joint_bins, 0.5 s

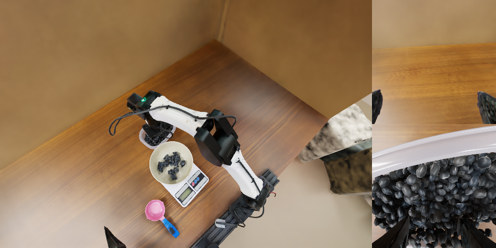R joints 16 134 116 -71 0 17, 442 -125 57, 0 1 -100, -3 -100 -1, 45. L joints 2 2 0 -6 6 3, 244 240 167, 99 -7 -11, -8 -100 -5, 96. Camera 144 -32 766, 33 -28 -90, -64 -77 0

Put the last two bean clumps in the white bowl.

128 131 122 135 128 128 121 128 128 128 128 128 128 255
